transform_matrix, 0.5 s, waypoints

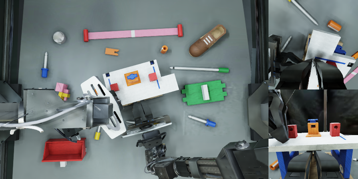R 49 -8 74, 96 28 6, 28 -96 -4, 0. L 34 49 113, 9 -15 -98, 86 51 1, 0. Camera 24 -4 714, 7 0 -100, 0 -100 -1
right matrix: -0.049 0.279 0.959 0.049 -0.055 -0.959 0.277 -0.008 0.997 -0.039 0.062 0.074; gripper: 0.000
left matrix: -0.499 0.862 0.094 0.034 0.849 0.508 -0.146 0.049 -0.173 0.007 -0.985 0.113; gripper: 0.000

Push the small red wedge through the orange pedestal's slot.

right matrix: -0.056 0.269 0.961 0.073 -0.057 -0.962 0.266 -0.006 0.997 -0.040 0.069 0.078
left matrix: -0.508 0.857 0.088 0.036 0.856 0.514 -0.061 0.066 -0.097 0.045 -0.994 0.088
